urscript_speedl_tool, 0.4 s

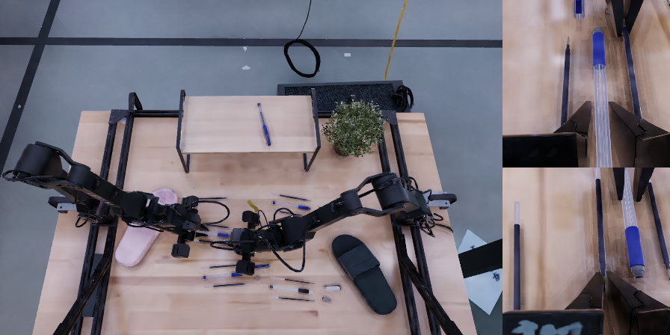R -50 1040 215, -70 71 8, 11 -1 99, 1. L -132 1033 248, 68 73 -7, -11 0 -99, 9. Camera 1051, 1 91 41, 100 -1 0

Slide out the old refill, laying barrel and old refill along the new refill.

speedl(in_tool([0.004, -0.001, -0.001, 0.00, 0.02, 0.00]), a=5) # right
rq_move(212) # right
speedl(in_tool([0.000, 0.001, 0.001, 0.00, 0.00, 0.01]), a=5) # left
rq_move(191) # left
